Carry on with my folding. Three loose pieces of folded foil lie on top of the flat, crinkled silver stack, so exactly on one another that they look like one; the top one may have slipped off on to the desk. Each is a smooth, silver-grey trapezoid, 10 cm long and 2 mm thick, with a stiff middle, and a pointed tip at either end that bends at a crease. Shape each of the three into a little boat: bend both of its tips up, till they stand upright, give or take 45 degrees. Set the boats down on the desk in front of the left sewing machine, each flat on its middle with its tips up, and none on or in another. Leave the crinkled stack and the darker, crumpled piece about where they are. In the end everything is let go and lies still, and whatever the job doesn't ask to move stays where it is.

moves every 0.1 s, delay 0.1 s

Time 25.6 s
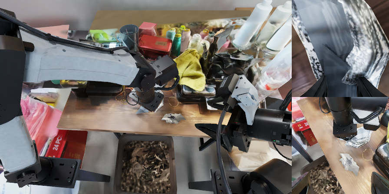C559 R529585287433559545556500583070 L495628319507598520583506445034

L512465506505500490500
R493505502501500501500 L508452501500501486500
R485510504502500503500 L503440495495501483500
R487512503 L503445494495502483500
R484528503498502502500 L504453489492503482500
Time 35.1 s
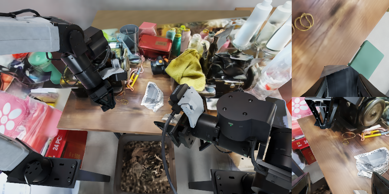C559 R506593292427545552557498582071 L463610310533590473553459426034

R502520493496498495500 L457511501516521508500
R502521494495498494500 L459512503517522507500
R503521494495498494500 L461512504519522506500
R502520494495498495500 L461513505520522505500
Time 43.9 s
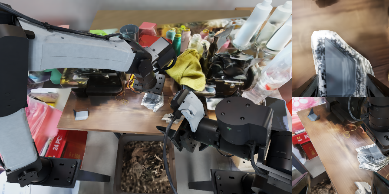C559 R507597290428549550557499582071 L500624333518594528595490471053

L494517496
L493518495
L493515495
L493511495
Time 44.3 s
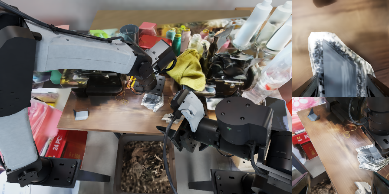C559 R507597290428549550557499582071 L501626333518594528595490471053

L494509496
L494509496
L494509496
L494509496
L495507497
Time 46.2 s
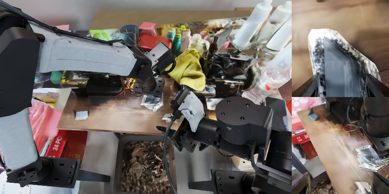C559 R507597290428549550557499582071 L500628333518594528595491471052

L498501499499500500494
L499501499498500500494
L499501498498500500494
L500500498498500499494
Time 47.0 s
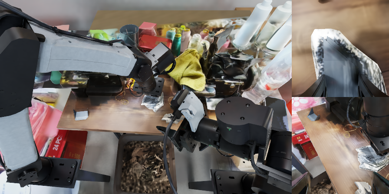C559 R507597290428549550557499582071 L499628333517594529595492471036

L501500499499500499494
L501500498499500500495
L501500499499500500495
L501500499499500499507
L502498500
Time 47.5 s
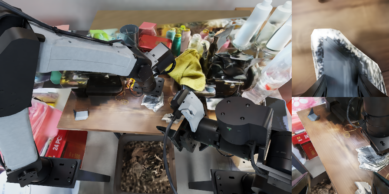C559 R507597290428549550557499582071 L500628333517594529595492471035

L502497500
L504490501501500497500
L505483502502500496500
L506473504504500494500
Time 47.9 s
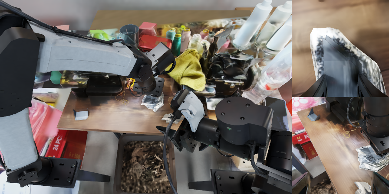C559 R507597290428549550557499582071 L500628333517594528595491471035

L507464505505500492500
L502454498504503488500
L495447490502506485500
L491453489500506486500
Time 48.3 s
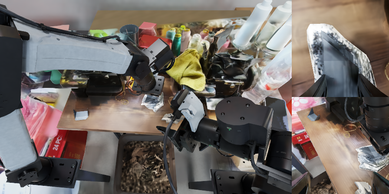C559 R507597290428549550557499582071 L500622330523594525594485470035

L488460485498509484500
L485467477496512483500
L489474482498510486500
R494502504501500502500 L492471481498511484500
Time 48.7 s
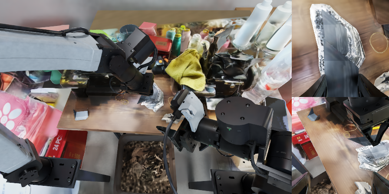C559 R507597290428549550557499582071 L494614323538591516589469466035

R489505508503500505500 L490472477496513481500
R492510505 L491477483498510485500
R488521508500499501500 L492474481498511483500
R479522514502500504500 L490475476496512481500
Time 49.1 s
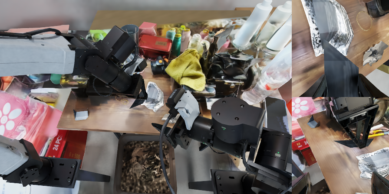C559 R504597293425542552557499582071 L490609316552586504580454462035

R484521511 L490479481498510485500
R487532510498500497500 L495480485499509486500
R482522513 L496484486500508488500
R484520511 L495487490501506490500
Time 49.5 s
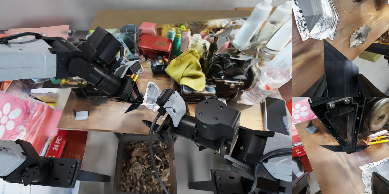C559 R497603298423537553556499583071 L487606309562578493570440461035

R484515511499500499500 L497488496503504493500
R480502514502500503500 L500489501505503495500
R479502515 L500491503506502496500
R482502513 L499491503506502497500
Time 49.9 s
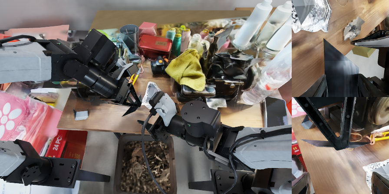C559 R493610300424539552556499583071 L486605306566574489566436461035

R484499511 L499491504506501497500
R485497510 L500492505505501498500
R486496510 L500496503504500499500
R486496509 L500499502
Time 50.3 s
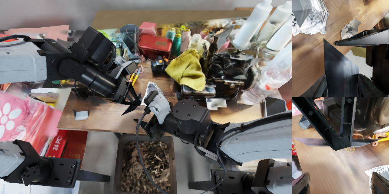C559 R490613303424539552556499583071 L486603307568573490564435458035

R486496509
R486497509
R488496508 L499502501
R491495506 L499501501
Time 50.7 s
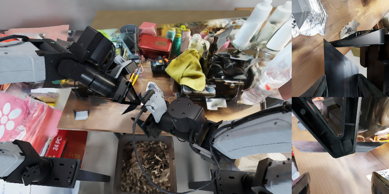C559 R487614304424539552556499583071 L486602307568573491563436457035

R492493505
R492493505
R492493505
R492493505
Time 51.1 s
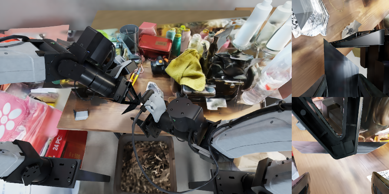C559 R487614304424539552556499583071 L486602307568573492564436457035

R495495504
R497498502
hold
hold
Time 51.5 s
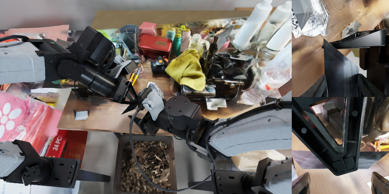C559 R485613305424538552556499583071 L486602307568573492564436457035

hold
hold
R497493504
R494487509
R492483510
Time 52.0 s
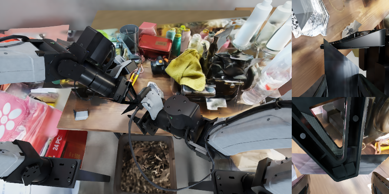C559 R484612306424538552556499583071 L486602307568573492564436457035

R491477509
R493478507
R495481506
R498485504
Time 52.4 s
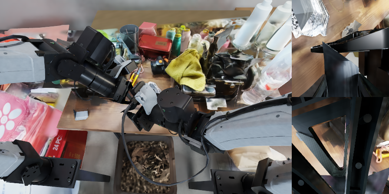C559 R481609308424539552556499583071 L486602307568573492564436457035

R499487503
R500489502501500501483
R501491502501500501483
R501490502502500502492
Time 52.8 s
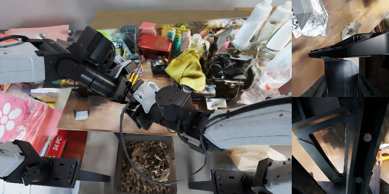C559 R480608309424540552556499583059 L486602307568573492564436457035

R501490502
R502492501
R501495501
R502499501
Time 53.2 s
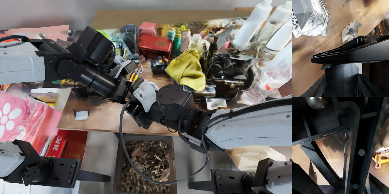C559 R480606309423537552556499583055 L486602307568573492564436457035

R502501501
R502501501
hold
hold
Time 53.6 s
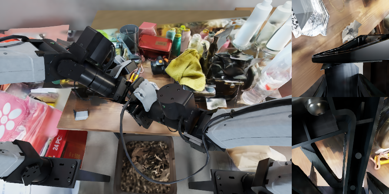C559 R480606309423537552556499583055 L486602307568573492564436457035

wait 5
R503501498499501499516
R505500496499501499517
R517495488499501499508 L497504503
R528494481 L493507505
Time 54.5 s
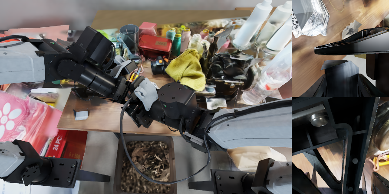C559 R481604309423536552556499583071 L486602307568573492564436457035

R526497482 L493508505
R525498482 L485509505502507504500
R529503480497500496500 L477510505504514507500
R533504477495500494500 L475509506508519509500
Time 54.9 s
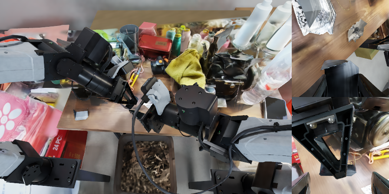C559 R489599303423536552556499583071 L481605308565576490566438458035

R533499477496500494500 L481502511514523507500
R532500477496500494500 L482501512517524506500
R531502476495500493500 L480504512517524507500
R525504481495500493500 L479507510517523508500
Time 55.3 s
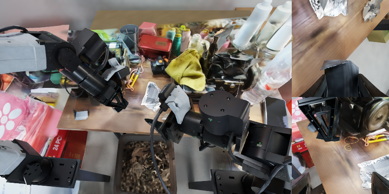C559 R501597295426544551556499583071 L473608307555582484562447442035

R519505485496500494500 L479508510518524509500
R510505492498500496500 L478509510518523508500
R503503496 L477510509518523508500
R501505498 L475512506518523508500
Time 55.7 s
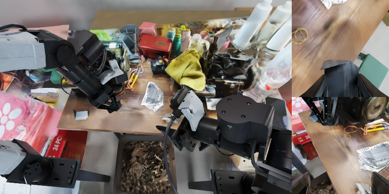C559 R507596291427548549556499583071 L467610309545588486551462423035

R501507499 L473514502517523508500
R500507499 L472515501517523507500
R500507499 L473516503518523506500
R501505499 L474520503518521505500
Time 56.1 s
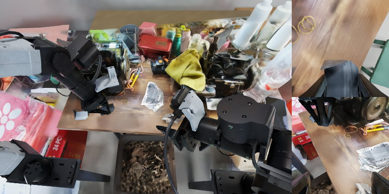C559 R507596290427548549556499583071 L460615308536593491536477409035

R501504499 L476521503516519504500
R500502500 L479519502513517503500
L486512502509512503500
L490510502506509502500
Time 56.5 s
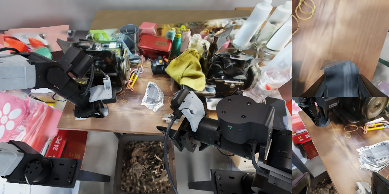C559 R507597290428549549556499583071 L453622308533594499520491402035

L493510503505506501500
L493511502504505501500
L493511501503504501500
L493510502502503501500
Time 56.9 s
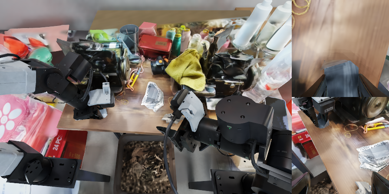C559 R507597290428549549556499583071 L452625308533594501515496401035

L493510501502503502500
L495510501501503502500
L496511500
L496509500
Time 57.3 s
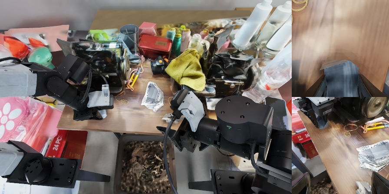C559 R507597290428549549556499583071 L451627309533594503513498401035

L496507500
L497505500
L497505501
L497504501
L497504500
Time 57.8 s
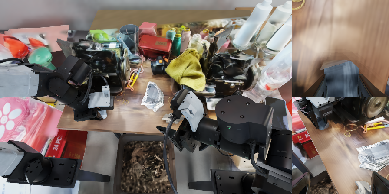C559 R507597290428549549556499583071 L451628309533594502512498401035

L497503500
L498502500
L499502500
L499501500
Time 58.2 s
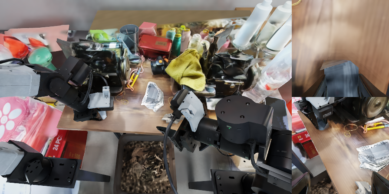C559 R507597290428549549556499583071 L450629309532595502512498401035

hold
hold
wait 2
L500500500500500500520
L500500500500499500520
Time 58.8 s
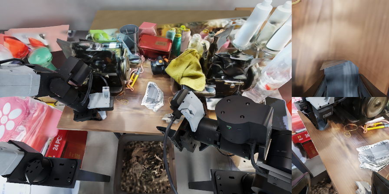C559 R507597290428549549556499583071 L450629309532595502512498401040

L500500500500499500511
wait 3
L502491503502500498500
L503483504504500497500
L504471505504500496500
